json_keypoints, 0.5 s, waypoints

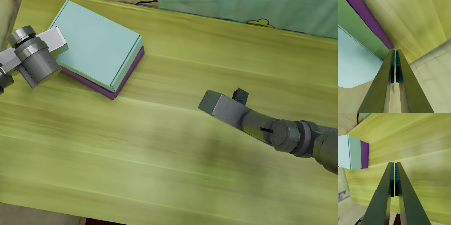R 439 -99 170, 35 30 -89, -21 -90 -39, 1. L 517 353 95, 21 22 -95, -63 78 5, 2. Camera 181 -30 1064, 25 4 -97, 16 -99 0
{"right": {"points": [397.0, -135.4, 276.5, 440.8, -89.6, 174.0, 436.4, -108.8, 165.8]}, "left": {"points": [492.3, 325.8, 209.4, 510.3, 361.1, 95.6, 524.0, 344.0, 94.6]}}

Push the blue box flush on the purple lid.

{"right": {"points": [397.0, -135.5, 276.4, 440.9, -89.6, 174.0, 436.4, -109.2, 165.5]}, "left": {"points": [497.8, 323.9, 209.1, 515.7, 359.4, 95.3, 529.7, 341.9, 94.3]}}
